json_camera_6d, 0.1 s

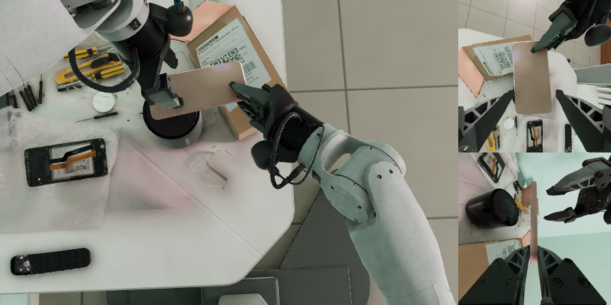R 4 -103 861, -73 -56 40, -8 -51 -85, 11. L -84 -109 831, 31 40 86, 15 87 -46, 81. Camera 993, 0 -18 -98
{"right": {"position": [0.004, -0.103, 0.861], "rotation": [-0.682, 0.654, -0.328, -0.082, -0.514, -0.854], "gripper": 0.011}, "left": {"position": [-0.084, -0.109, 0.831], "rotation": [0.937, -0.276, -0.212, 0.153, 0.873, -0.463], "gripper": 0.081}}

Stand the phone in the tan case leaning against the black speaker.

{"right": {"position": [0.022, -0.098, 0.852], "rotation": [-0.595, 0.676, -0.435, -0.164, -0.632, -0.758], "gripper": 0.000}, "left": {"position": [-0.128, -0.070, 0.834], "rotation": [0.928, -0.287, -0.236, 0.153, 0.874, -0.461], "gripper": 0.079}}
